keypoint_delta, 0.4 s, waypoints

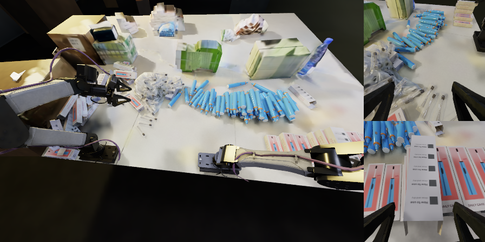R 624 491 109, 20 62 76, 98 -7 -20, 73. L -292 441 441, 91 38 15, 17 -2 -99, 73. Camera 656, -4 85 53, 100 5 0

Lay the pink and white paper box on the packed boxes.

R471452485517508499522479500 L500500500501500495499500504
